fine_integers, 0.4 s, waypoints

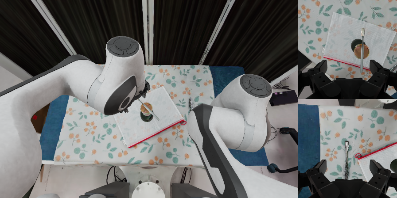R 367 -222 220, 0 0 -100, -6 100 0, 85. L 428 78 270, 0 1 -100, 70 -71 -1, 85. Camera 189 10 864, 40 2 -92, 3 -100 -1
36726,-22223,22002,-1007,31364,15,8466,42839,7810,27014,-28958,-11832,-90,8470

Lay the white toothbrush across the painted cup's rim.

done
